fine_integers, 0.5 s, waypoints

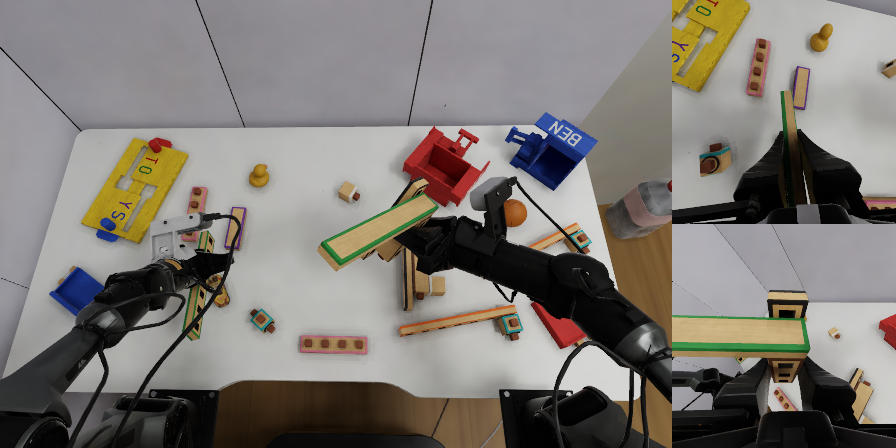R 255 -74 277, 50 80 -35, 55 -60 -58, 31. L 271 286 97, 49 -6 -87, 17 -97 16, 15. Camera 12 8 854, 40 3 -92, 0 -100 -4
25532,-7391,27666,-20229,-3520,-9518,3116,27119,28643,9700,29169,3105,7520,1542

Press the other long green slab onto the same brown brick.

25522,-7395,27698,-20230,-3517,-9519,0,28553,44285,10300,29666,3467,13486,0
